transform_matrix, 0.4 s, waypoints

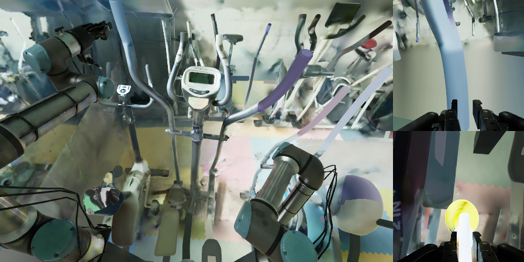R 346 -471 518, 2 -2 -100, -8 100 -2, 25. L 701 338 1600, 93 -37 0, 37 93 1, 25. Camera -96 -59 1912, 64 2 -77, 4 -100 2
right matrix: -0.996 -0.085 0.021 0.346 -0.085 0.996 -0.019 -0.471 -0.019 -0.020 -1.000 0.518; gripper: 0.025
left matrix: 0.001 0.368 0.930 0.701 0.006 0.930 -0.368 0.338 -1.000 0.006 -0.001 1.600; gripper: 0.025

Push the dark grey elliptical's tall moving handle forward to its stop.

right matrix: -1.000 0.024 0.018 0.261 0.024 0.999 -0.033 -0.547 -0.019 -0.033 -0.999 0.464; gripper: 0.000
left matrix: 0.001 0.366 0.931 0.701 0.006 0.931 -0.366 0.339 -1.000 0.006 -0.001 1.600
